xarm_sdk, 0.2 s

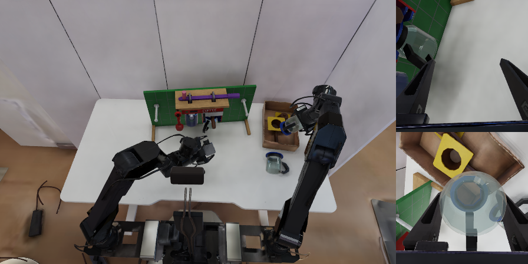R 450 -446 175, 38 9 -92, -81 -45 -38, 68. L 362 -62 107, 65 -61 -44, -74 -39 -55, 86. Camera -170 -31 992, 57 2 -82, 3 -100 0
right.set_servo_cartesian([449.8, -445.6, 174.7, -157.7, -5.8, -63.3])
right.set_gripper_position(596)
left.set_servo_cartesian([361.5, -62.0, 106.6, -129.1, -45.1, -103.1])
left.set_gripper_position(753)

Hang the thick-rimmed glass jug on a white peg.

right.set_servo_cartesian([443.3, -375.8, 159.7, -158.6, 7.3, -65.3])
right.set_gripper_position(239)
left.set_servo_cartesian([353.3, -68.9, 109.2, -128.4, -39.6, -108.7])
left.set_gripper_position(758)
